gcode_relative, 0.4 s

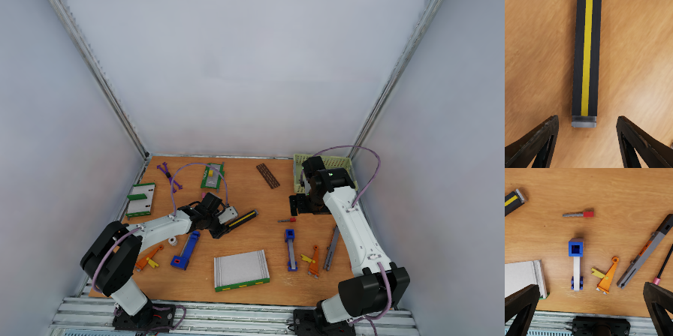R 301 -244 232, 16 1 -99, 7 -100 0, 92. L 316 63 49, 26 -38 -89, -82 -57 0, 53. Camera -51 -64 895, 63 2 -77, 3 -100 0

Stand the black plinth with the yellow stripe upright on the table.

T2 G91 G1 X1.2 Y1.8 Z0.6 A-0.1 B0.1 C0.2 S52.3
